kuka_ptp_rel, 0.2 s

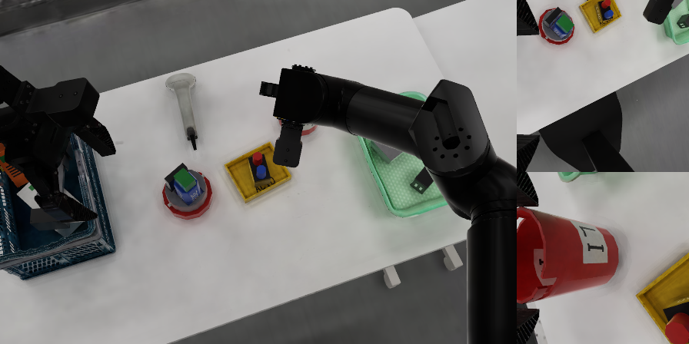R joints -84 -29 117 -59 31 -5 47, 638 -302 124, 42 -26 -87, 53 85 0, 101. L joints -94 37 -86 -82 27 23 -93, 471 99 378, -34 -35 -87, -88 44 17, 101. Camera 129 -21 1166, 34 -12 -93, -34 -94 0

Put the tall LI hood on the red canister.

R: PTP_REL {A1 0.97, A2 1.42, A3 0.15, A4 3.13, A5 -0.13, A6 -0.96, A7 -1.28}
R: GRIP(101.8)
L: GRIP(100.9)
